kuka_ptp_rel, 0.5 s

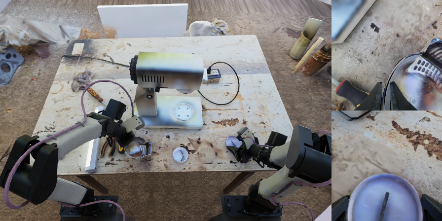R joints -26 95 14 20 -49 -53, 264 -299 16, 62 53 -58, 64 -77 -1, 72. L joints -22 86 46 -32 13 29, 266 163 75, 20 -33 -92, -80 -60 4, 7. Camera -107 -3 856, 55 2 -84, 0 -100 -2

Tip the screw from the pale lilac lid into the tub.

R: GRIP(64.2)
L: PTP_REL {A1 0.33, A2 0.05, A3 -0.30, A4 0.36, A5 0.06, A6 0.07}
L: GRIP(0.0)
